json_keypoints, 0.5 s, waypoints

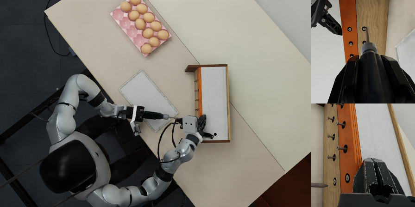R 433 -114 130, 80 34 -49, 59 -56 57, 0. L 295 -17 68, 75 -66 -7, -4 5 -100, 26. Camera 288 -3 1221, 2 3 -100, 83 -56 0
{"right": {"points": [337.2, -155.1, 188.8, 427.3, -108.3, 124.2, 439.2, -119.6, 135.6]}, "left": {"points": [205.3, 62.6, 76.1, 293.8, -15.7, 45.2, 295.7, -18.2, 91.1]}}

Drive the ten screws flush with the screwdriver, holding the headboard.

{"right": {"points": [334.2, -156.0, 178.1, 420.4, -109.1, 108.3, 432.9, -120.4, 119.0]}, "left": {"points": [203.6, 62.9, 75.5, 289.7, -20.9, 67.7, 301.4, -7.3, 76.6]}}
